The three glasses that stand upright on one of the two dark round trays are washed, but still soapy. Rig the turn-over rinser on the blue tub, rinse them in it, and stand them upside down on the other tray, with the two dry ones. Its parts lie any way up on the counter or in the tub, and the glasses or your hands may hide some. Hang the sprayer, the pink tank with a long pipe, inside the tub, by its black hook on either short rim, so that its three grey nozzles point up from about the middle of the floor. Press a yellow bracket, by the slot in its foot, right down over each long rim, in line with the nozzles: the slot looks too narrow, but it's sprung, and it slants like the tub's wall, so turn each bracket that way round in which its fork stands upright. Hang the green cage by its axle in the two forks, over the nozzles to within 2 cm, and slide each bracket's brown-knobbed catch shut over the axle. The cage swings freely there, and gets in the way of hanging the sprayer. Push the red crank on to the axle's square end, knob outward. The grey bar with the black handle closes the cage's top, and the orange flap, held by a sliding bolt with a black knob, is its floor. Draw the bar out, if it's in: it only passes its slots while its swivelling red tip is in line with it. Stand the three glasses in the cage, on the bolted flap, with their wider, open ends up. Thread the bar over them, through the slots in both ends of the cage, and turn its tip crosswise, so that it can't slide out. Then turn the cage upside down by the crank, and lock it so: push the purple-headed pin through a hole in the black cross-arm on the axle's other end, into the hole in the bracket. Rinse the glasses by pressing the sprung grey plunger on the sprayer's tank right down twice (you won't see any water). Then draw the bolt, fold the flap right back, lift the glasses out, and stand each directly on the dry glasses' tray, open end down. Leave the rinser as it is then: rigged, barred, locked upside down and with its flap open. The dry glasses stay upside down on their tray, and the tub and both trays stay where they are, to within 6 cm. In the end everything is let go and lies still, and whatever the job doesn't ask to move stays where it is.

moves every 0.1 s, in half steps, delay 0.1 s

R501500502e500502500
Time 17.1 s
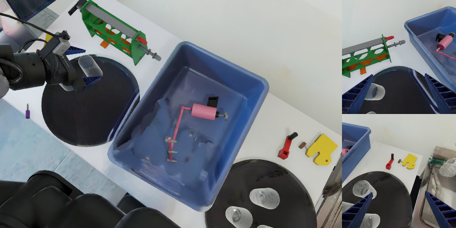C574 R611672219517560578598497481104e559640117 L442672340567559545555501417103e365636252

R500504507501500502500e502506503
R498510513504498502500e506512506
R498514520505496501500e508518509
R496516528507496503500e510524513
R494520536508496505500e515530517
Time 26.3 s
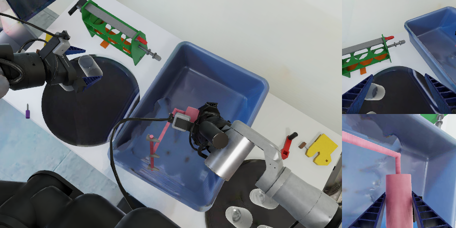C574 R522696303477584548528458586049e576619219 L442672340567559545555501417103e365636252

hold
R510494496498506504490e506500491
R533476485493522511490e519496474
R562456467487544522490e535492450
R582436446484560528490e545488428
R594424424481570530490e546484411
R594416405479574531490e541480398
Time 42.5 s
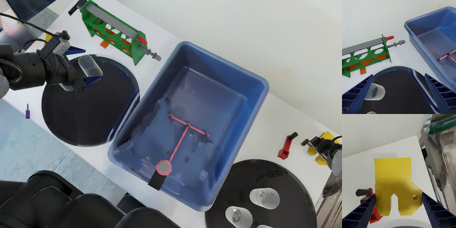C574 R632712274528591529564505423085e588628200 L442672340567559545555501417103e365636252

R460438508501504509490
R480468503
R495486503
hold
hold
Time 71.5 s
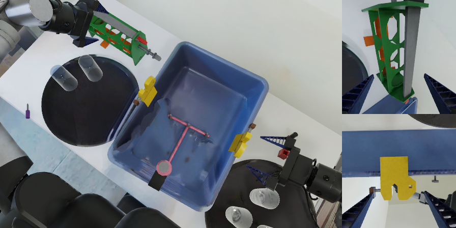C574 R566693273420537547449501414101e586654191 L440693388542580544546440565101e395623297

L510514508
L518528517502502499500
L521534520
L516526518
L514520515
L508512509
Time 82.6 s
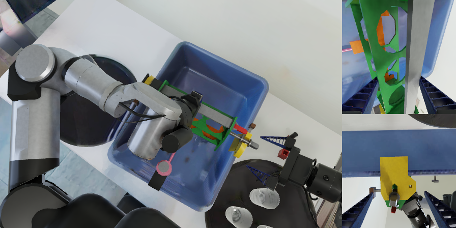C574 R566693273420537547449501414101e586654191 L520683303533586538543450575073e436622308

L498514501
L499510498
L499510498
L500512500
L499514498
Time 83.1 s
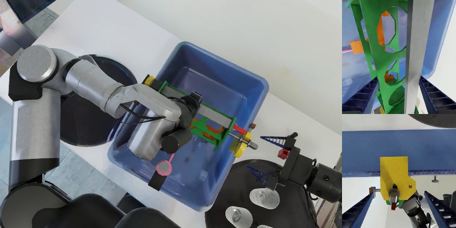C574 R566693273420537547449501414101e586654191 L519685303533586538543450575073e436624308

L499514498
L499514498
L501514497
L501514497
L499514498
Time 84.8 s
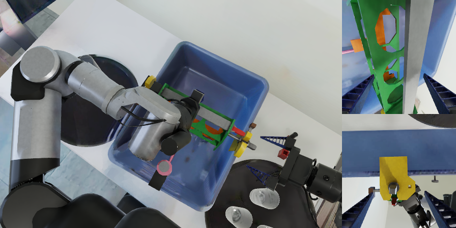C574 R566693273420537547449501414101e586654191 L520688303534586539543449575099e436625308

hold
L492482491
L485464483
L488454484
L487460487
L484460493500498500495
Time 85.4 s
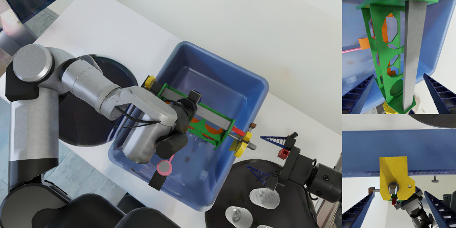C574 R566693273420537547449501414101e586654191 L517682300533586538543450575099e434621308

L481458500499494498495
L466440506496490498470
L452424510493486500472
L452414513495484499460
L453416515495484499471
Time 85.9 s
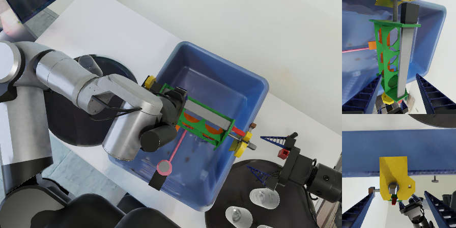C574 R566693273420537547449501414101e586654191 L506666301528589536536455582056e426612305

L453418515493486500460e455450476
L453418515493486500471e457450475
L462434511496486500471
L472448508497490499483
L486470504
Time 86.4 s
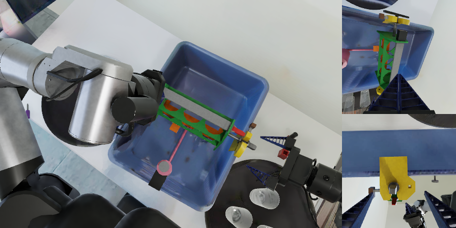C574 R566693273420537547449501414101e586654191 L494649304523591534526461588000e418603301

L498488504
hold
hold
L497508502497494499500e497500499
L488534507489482502500e492502498
L473570514477468505500e485506498
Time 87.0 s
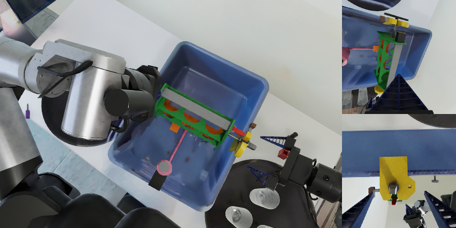C574 R566693273420537547449501414101e586654191 L493650305521592533520463591000e415603300

L459598518469454507500e475508497
L443616518466442509500e471510494
L433620513466436509500e467512492
L427614507467436508500e464512491
L428600502472442508500e467512492
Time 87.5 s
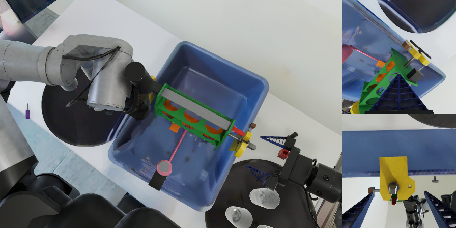C574 R566693273420537547449501414101e586654191 L481676308506599513476489597000e409605299

L440578497478454506500e474510492
L462548495486472504500e485506495
L485518498495488503500e495502499
L497504499
hold
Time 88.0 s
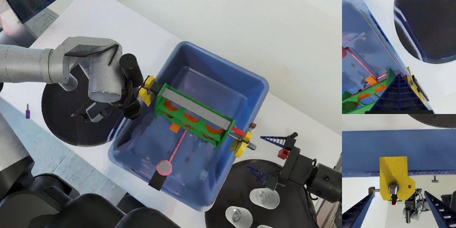C574 R566693273420537547449501414101e586654191 L471689308500600500450500586000e405606298

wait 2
L501504502
L501506506
L502508508
L503508505
L503508505
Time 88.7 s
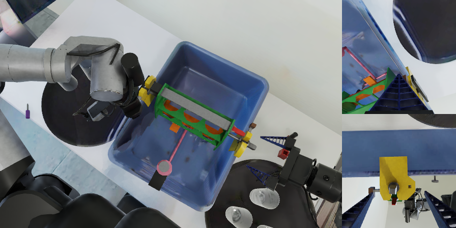C574 R566693273420537547449501414101e586654191 L471690309500600500450500586000e405607298

L503508505
L504506507
L505504509
L504504510
L503502505
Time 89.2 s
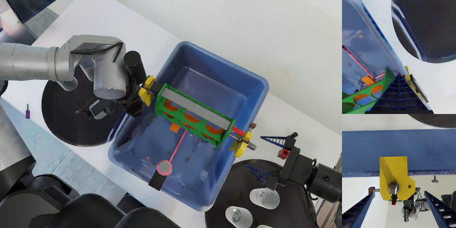C574 R566693273420537547449501414101e586654191 L472691311500600500450500586000e407607299

L503502505
L505502509
L506502510
L505500509
L505500509
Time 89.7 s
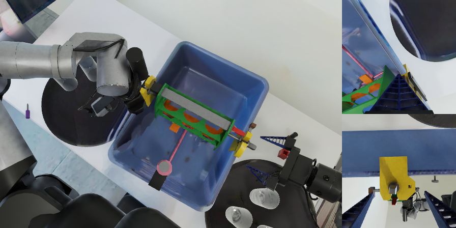C574 R566693273420537547449501414101e586654191 L473692313500600500450500586000e408608300

L505500509
L505500509
L505502509
L500500500
L500500500
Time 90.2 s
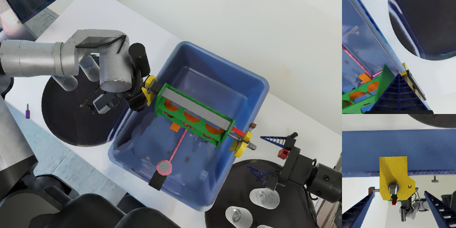C574 R566693273420537547449501414101e586654191 L474692315500600500450500586000e409608300

hold
hold
hold
hold
R510486505493500488460 L495484491
R523474511485500476460 L490466483
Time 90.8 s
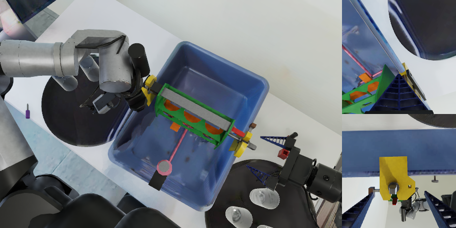C574 R566693274421541546449500414087e586651192 L473691314499600500450500586000e408607300

R527464517487500471460 L494442487
R524468516484500470468 L499430494
R515480509491498482480 L503452501
R510482517491498482493 L501462502502500499540
R515490524483500473500 L498454497500500500540
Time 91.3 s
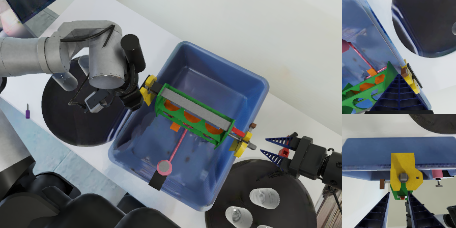C574 R572687277433563540449500414036e588640195 L472679312499600499450500586011e407604298

R509480537484498470500 L502466499502500499540
R505490539484498470500 L501488502502500499528
R504494545484500470470 L498498501500500500515
R503496547484500470470 L500498500500500500505
R498498539485498476479
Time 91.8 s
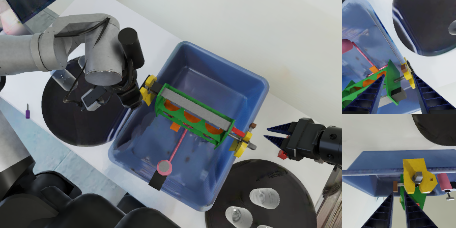C574 R574684287451582529450501414013e585631206 L472675311499600500450500587058e406603297

R499500529489500481500
R498506524491502485500
R494508525492500486500
R497506514495500491500
R496506509497500495500
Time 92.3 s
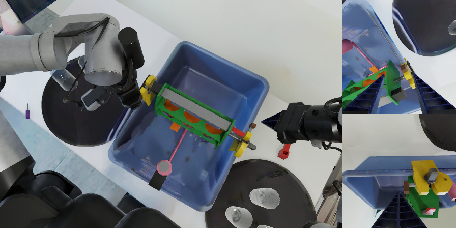C574 R572685295465591521451501413000e577626219 L472674311499600500450500587058e406603297

R496512509497500495500
R491510512497500495500
R496508509
R495506508498502497500
R497508507
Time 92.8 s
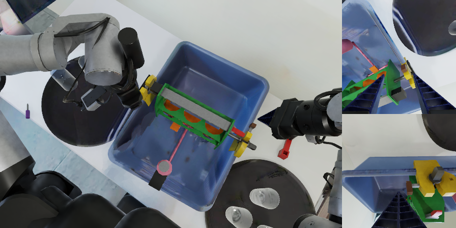C574 R570687297468593519450500413000e574626222 L472674311499600500450500587058e406603297

R495506508500498496500
R497506507
R497506507498500497500
R499504503
hold
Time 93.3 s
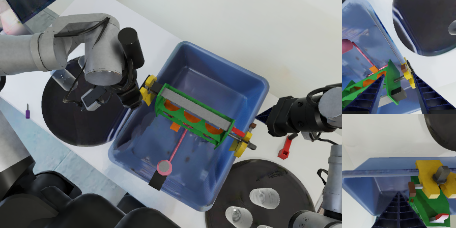C574 R569689299470594518450501413000e572626224 L472674311499600500450500587058e406603297

hold
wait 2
R501502497
R499506494
R498510492
R498508492
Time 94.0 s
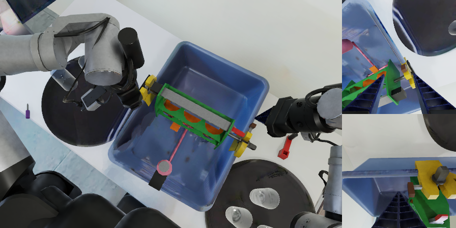C574 R569689298470594517450500413000e573626223 L472674311499600500450500587058e406603297

R497508495
R498506497
R497504495
R496504493
R495504491
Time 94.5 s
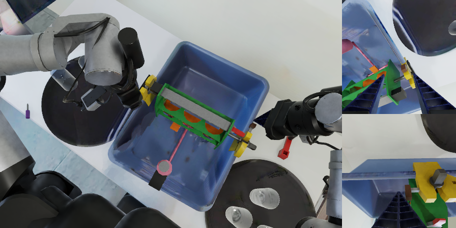C574 R568690296471594518450501413000e576627221 L472674311499600500450500587058e406603297

R495504491
R495502491
R493500493
R492500491
R492500491
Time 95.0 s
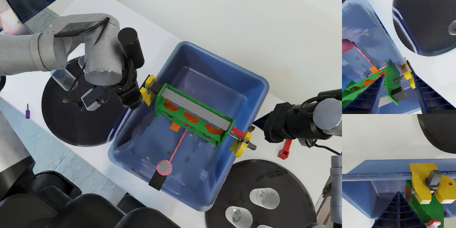C574 R567691294471594517450500413000e578627218 L472674311499600500450500587058e406603297

R493502493
R493502493
R492500491
R491500489
R500500500500500500500
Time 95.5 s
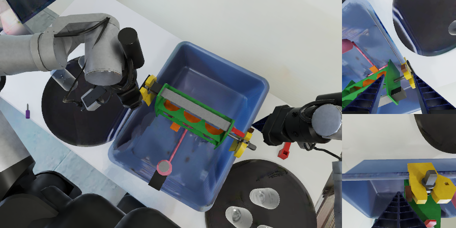C574 R566690292471594518450501414000e580627215 L472674311499600500450500587058e406603297

R500500500
hold
hold
hold
hold
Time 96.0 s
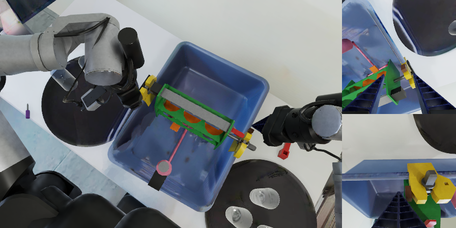C574 R566690292471594518450501414000e580626215 L472674311499600500450500587058e406603297

R504482510
R509466518
R506442517
R504428510
R501432509503500501540
R500444507503500501540
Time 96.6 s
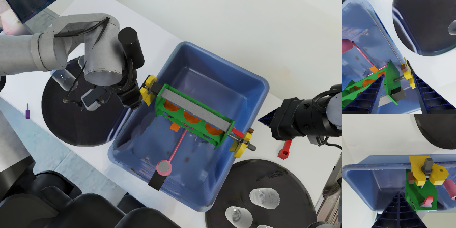C574 R568678295471594518449501414006e577621219 L472674311499600500450500587058e406603297

R499470505500500500540
R498490504500500500529
R498500501500498500515
R500500500500500500505
hold
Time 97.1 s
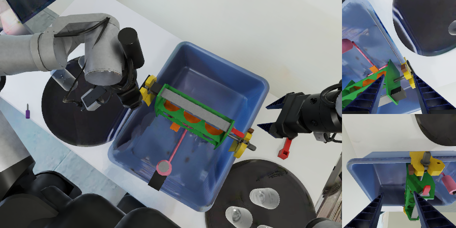C574 R568673295471594518449501414059e575618220 L472674311499600500450500587058e406603297

hold
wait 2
R507506500501496497500e502502499
R531524497505490485500e508504490
R563546492507482470500e520508476
R589564481509470457500e529510466
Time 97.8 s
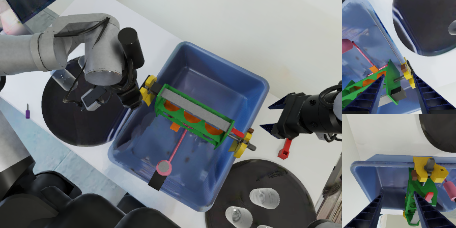C574 R573676295478596519455508411059e576619218 L472674311499600500450500587058e406603297

R601574474509458450500e534512456
R606580463505446443500e536514448
R599582458502436442500e536514443
R581582453499428444500e534514437
R562582444495422449500e531512432
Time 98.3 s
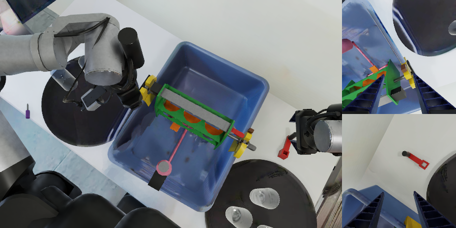C574 R601695288517595526511525404059e585621206 L472674311499600500450500587058e406603297

R533580442493420458500e525510433
R507574442493424465500e521506438
R484566444492430475500e515504444
R473554451491440482500e511504453
R474540462494456487500e507502465
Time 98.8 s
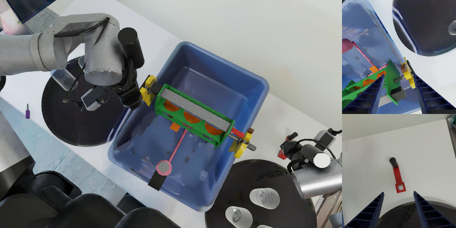C574 R606714275527588539576505436059e590623191 L472674311499600500450500587058e406603297

R478524476499474494500e504500479
R491510489499492498500e501500490
R498502497
hold
hold
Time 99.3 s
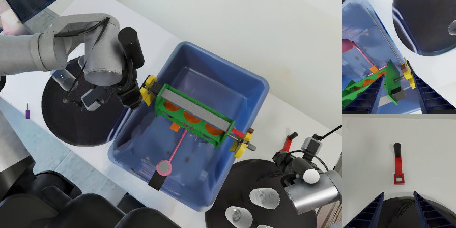C574 R603718270524588541586500448059e591624187 L472674311499600500450500587058e406603297

hold
R504516510500498500500
R509532518
R512538516
R512534512500500500500
R511528510
R509516506
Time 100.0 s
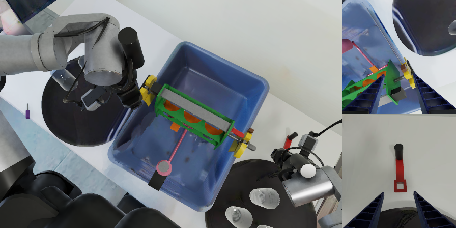C574 R605726274524588542586501450059e591629191 L472674311499600500450500587058e406603297

R505512504
R503514505
R503516505
R505512504
R504510502
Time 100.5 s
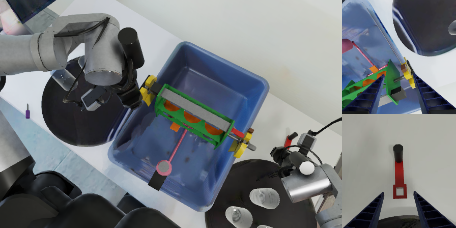C574 R606729276524588542586501450059e590631193 L472674311499600500450500587058e406603297

R502510503
R502510503
R502510503
R503506501500500500460
R500504500500500500460
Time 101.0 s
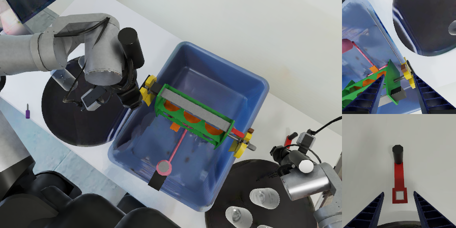C574 R606731277524588542586501450045e590632194 L472674311499600500450500587058e406603297

R502502499500500500460
R502502499500500500474
R500502500500500500475
R499500498500500500475
R499500498500500500475
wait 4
R502478499
R502456499
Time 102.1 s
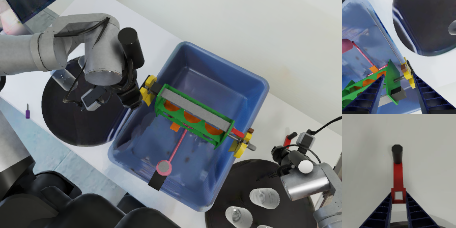C574 R606730276523588541586501450026e590631193 L472674311499600500450500587058e406603297

R503430505
R500416507
R501422509
R500434507
R499464505
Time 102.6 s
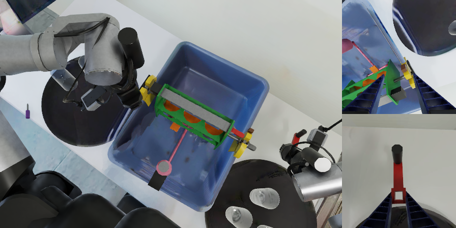C574 R606713276523588541586501449026e590624190 L472674311499600500450500587058e406603297

R500484507
R499496503
R499496503
R499496503
R499496503
R499496503
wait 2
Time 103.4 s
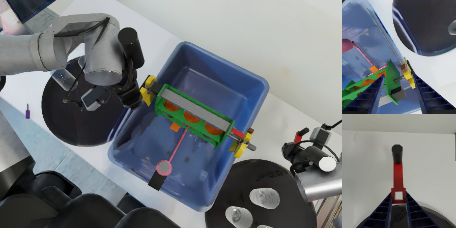C574 R606711276524588542586501450026e590622190 L472674311499600500450500587058e406603297

hold
R499500498500506504490e500502500
R495504496500524516490e501510502
R489510490498546532490e501522506
R473512486496564547490e501532509
R456508485495576561490e500538507
R438502486493582572490e500542504
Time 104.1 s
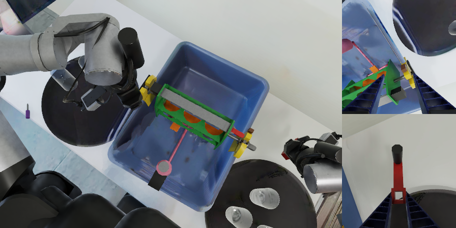C574 R601712274511594533557521420026e591627191 L472674311499600500450500587058e406603297

R425488489488584580490e498548504
R417472494485580587490e497550502
R420454500483572588490e496546498
R433444501483560580490e495542496
R450440502487546571490e496538493
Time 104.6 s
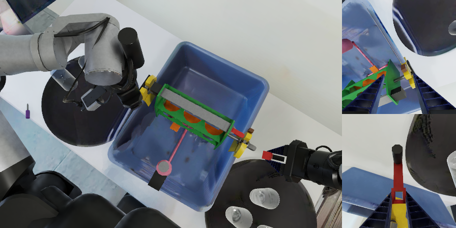C574 R580704271459586529471517406026e590638191 L472674311499600500450500587058e406603297

R468450501491532555490e496530493
R487470501494520532490e497518495
R496490500498508513490e499508498
hold
hold
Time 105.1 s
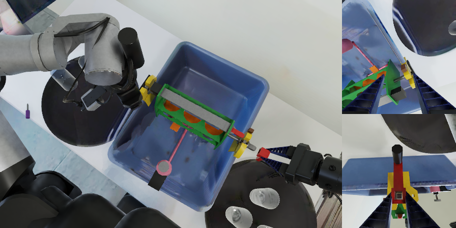C574 R574695271438571535449498414026e589643190 L472674311499600500450500587058e406603297

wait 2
R497502502
R491500505501500502490
R489500505502500503490
R489500505
R489502505500498504490
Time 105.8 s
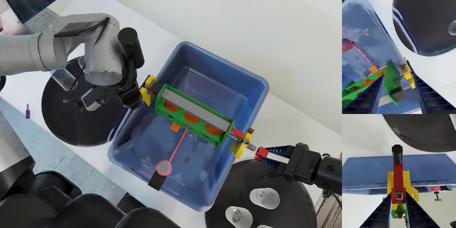C574 R573695272438570536449498414026e589644189 L472674311499600500450500587058e406603297

R490500506
R491500505502500503490
R495500503
R492500502
R491500505
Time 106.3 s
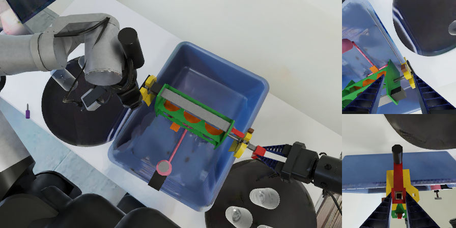C574 R570695273436567536449498414026e589645190 L472674311499600500450500587058e406603297

R489500505
R489502505
R491502505
R491502505
R490502506
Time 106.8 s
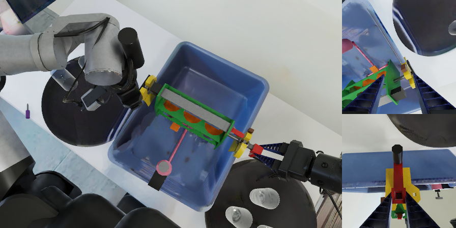C574 R568695275435567536449498414026e589645190 L472674311499600500450500587058e406603297

R491502505
R490502504
R490502504
R491502505
R491502505
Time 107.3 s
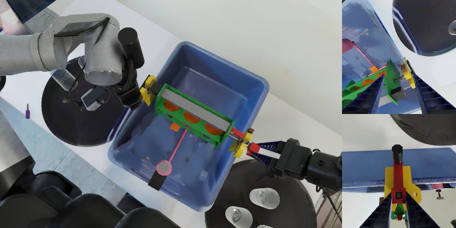C574 R566695276436567536449498414026e589646190 L472674311499600500450500587058e406603297

R489502505
R489502505
R489502505
R493502504
R494502501
